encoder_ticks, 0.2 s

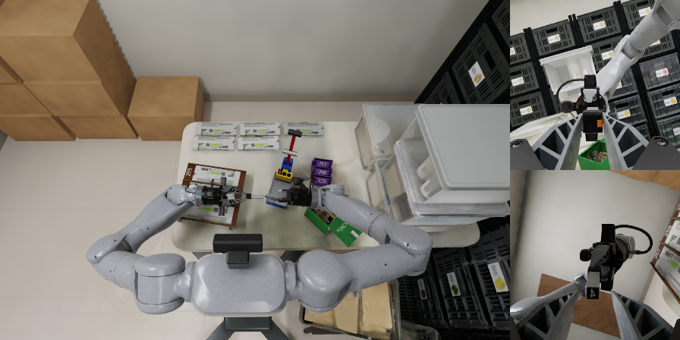R joints -25 -15 -11 -103 116 32 59, 312 -88 274, 1 100 7, 25 7 -96, 29. L joints 63 -37 -35 -100 -55 -33 -54, 309 -7 277, -9 -97 21, -97 3 -26, 18. Camera -91 -32 1212, 48 -1 -88, -1 -100 1
1767,1874,1918,874,3363,2415,2719,29,2764,1631,1647,912,1420,1674,1428,18

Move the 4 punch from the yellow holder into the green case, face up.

1768,1862,1921,860,3376,2406,2697,30,2764,1632,1647,912,1420,1674,1429,0
